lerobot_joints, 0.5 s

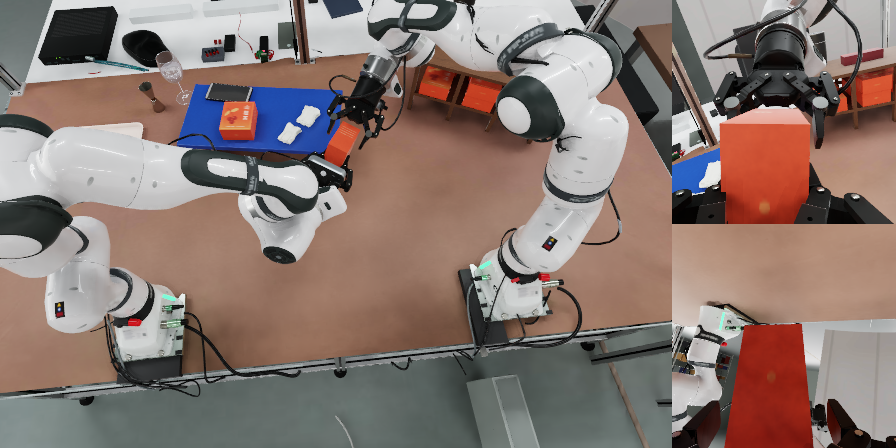R joints -137 -17 165 -109 59 84 33, 312 -77 315, -74 53 -41, -49 -85 -21, 88. L joints -84 3 3 -133 105 127 -122, 269 -56 316, 86 -43 -28, -49 -84 -22, 50. Camera -320 -10 1136, 43 -3 -90, -10 -99 -2
{"right_j1.pos": -137.0, "right_j2.pos": -16.8, "right_j3.pos": 165.1, "right_j4.pos": -109.0, "right_j5.pos": 59.5, "right_j6.pos": 83.5, "right_j7.pos": 33.4, "right_grip.pos": 99, "left_j1.pos": -84.1, "left_j2.pos": 3.3, "left_j3.pos": 3.4, "left_j4.pos": -132.6, "left_j5.pos": 104.7, "left_j6.pos": 126.7, "left_j7.pos": -122.5, "left_grip.pos": 56}

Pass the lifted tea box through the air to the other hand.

{"right_j1.pos": -137.0, "right_j2.pos": -16.7, "right_j3.pos": 165.2, "right_j4.pos": -109.0, "right_j5.pos": 59.8, "right_j6.pos": 83.7, "right_j7.pos": 33.4, "right_grip.pos": 100, "left_j1.pos": -84.1, "left_j2.pos": 3.0, "left_j3.pos": 3.4, "left_j4.pos": -133.0, "left_j5.pos": 104.8, "left_j6.pos": 126.8, "left_j7.pos": -122.5, "left_grip.pos": 11}
